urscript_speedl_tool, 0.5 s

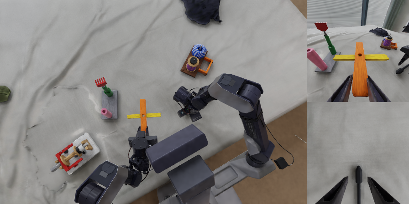R 176 1007 171, -1 100 -1, -45 0 89, 42. L -43 914 78, 0 64 77, 100 -6 5, 26. Camera 1070, 0 98 21, 100 0 0

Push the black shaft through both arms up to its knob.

speedl(in_tool([0.001, 0.006, 0.045, -0.01, 0.00, -0.03]), a=5) # right
rq_move(142) # right
speedl(in_tool([0.000, 0.000, 0.000, 0.00, 0.00, 0.00]), a=5) # left
rq_move(255) # left
